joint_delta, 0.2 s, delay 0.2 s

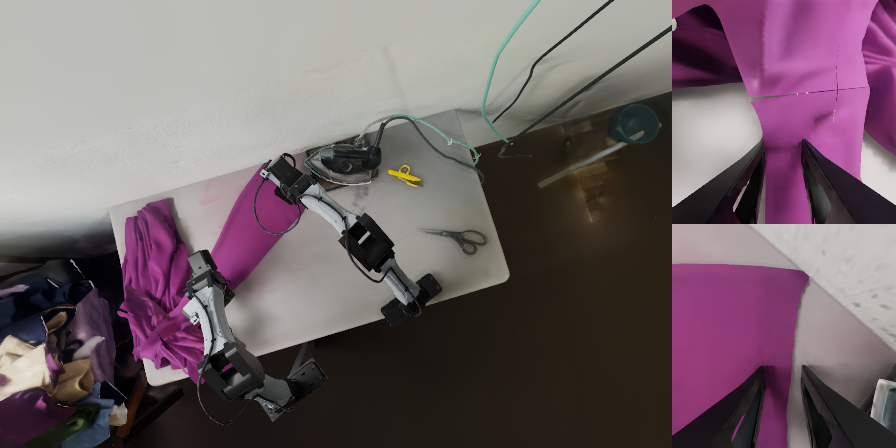R joints 10 136 104 -35 -4 -10, 533 -127 18, 38 13 -92, 35 -94 1, 39. L joints -5 120 85 -59 -22 -109, 371 258 37, -5 38 -93, 98 21 3, 40. Camera 228 -102 1236, 9 -7 -99, -59 -80 0

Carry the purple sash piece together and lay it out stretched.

R500468492501494513501 L492485517451510521501
